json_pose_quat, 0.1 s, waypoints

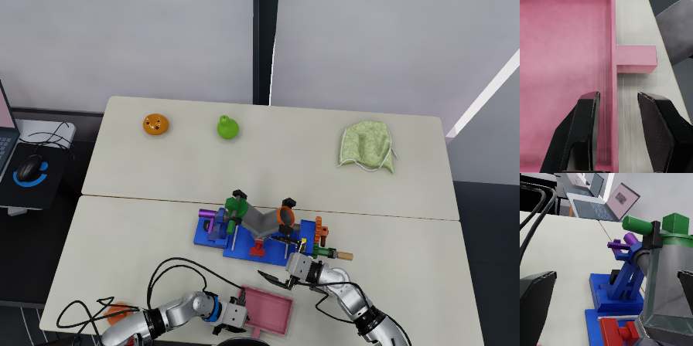R 291 -25 211, 34 93 -12, 92 -30 24, 81. L 152 26 31, -17 -70 -69, -98 22 1, 25. Camera 39 -18 1109, 47 3 -88, 6 -100 0
{"right": {"position": [0.291, -0.025, 0.211], "rotation": [0.313, -0.557, -0.502, -0.583], "gripper": 0.081}, "left": {"position": [0.152, 0.026, 0.031], "rotation": [0.309, 0.576, -0.718, 0.241], "gripper": 0.025}}

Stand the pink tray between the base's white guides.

{"right": {"rotation": [0.311, -0.556, -0.502, -0.584], "gripper": 0.082}, "left": {"position": [0.152, 0.016, 0.016], "rotation": [0.298, 0.577, -0.722, 0.239], "gripper": 0.023}}
